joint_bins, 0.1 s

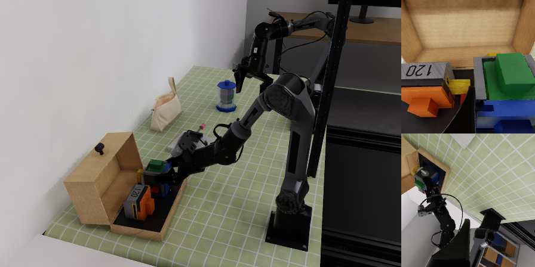R joints 25 76 -59 43 64 62, 195 -56 227, 3 68 -73, -79 -43 -44, 82. L joints -13 95 -28 -30 -36 18, 379 282 97, 91 9 -41, 9 -100 -2, 68. Camera 0 1059 745, 27 -81 -52, -95 -32 0

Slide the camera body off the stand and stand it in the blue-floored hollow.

128 128 128 128 128 128 210 127 130 129 130 126 126 69
